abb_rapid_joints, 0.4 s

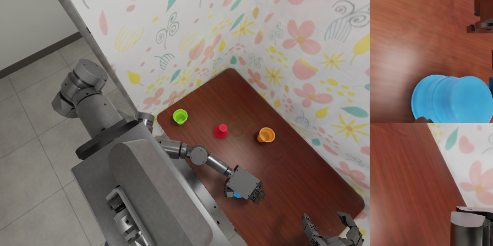R joints -128 68 -118 129 65 52 135, 421 -423 199, 54 52 -66, -73 68 -5, 98, tips -59 -41 149, -90 -152 147, -66 -171 144, -5 -90 64. L joints 59 114 131 55 107 26 86, 290 -175 80, 3 2 -100, 68 -73 1, 65, tips -58 74 135, -69 145 128, -48 174 130, -11 105 32. Camera 77 -11 968, 20 27 -94, 80 -60 0
T_ROB_R: MoveAbsJ [-128.3,68.5,-117.7,129.2,64.9,51.8,135.2], vmax, fine, tool0;
T_ROB_R: g_MoveTo 97.6;
T_ROB_R: Set_thumb [-59.1,-40.6,149.2];
T_ROB_R: Set_index [-90.4,-151.6,147.2];
T_ROB_R: Set_middle [-66.2,-171.3,144.2];
T_ROB_R: Set_ring [-5.4,-89.6,63.8];
T_ROB_L: MoveAbsJ [59.1,113.7,131.3,55.2,107.2,26.4,86.1], vmax, fine, tool0;
T_ROB_L: g_MoveTo 65.3;
T_ROB_L: Set_thumb [-57.5,74.1,134.7];
T_ROB_L: Set_index [-68.8,145.0,127.6];
T_ROB_L: Set_middle [-48.3,174.1,130.0];
T_ROB_L: Set_ring [-11.2,104.9,32.0];

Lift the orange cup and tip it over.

T_ROB_R: MoveAbsJ [-121.4,70.7,-124.5,136.0,76.5,45.2,109.8], vmax, fine, tool0;
T_ROB_R: g_MoveTo 101.1;
T_ROB_R: Set_thumb [-59.0,-41.3,148.9];
T_ROB_R: Set_index [-90.1,-151.0,147.1];
T_ROB_R: Set_middle [-65.9,-170.7,144.2];
T_ROB_R: Set_ring [-5.4,-89.6,63.9];
T_ROB_L: MoveAbsJ [63.7,114.1,124.1,64.0,117.0,30.5,75.8], vmax, fine, tool0;
T_ROB_L: g_MoveTo 78.1;
T_ROB_L: Set_thumb [-57.9,70.3,137.1];
T_ROB_L: Set_index [-71.8,151.1,129.0];
T_ROB_L: Set_middle [-51.6,180.7,129.9];
T_ROB_L: Set_ring [-11.1,104.9,32.2];
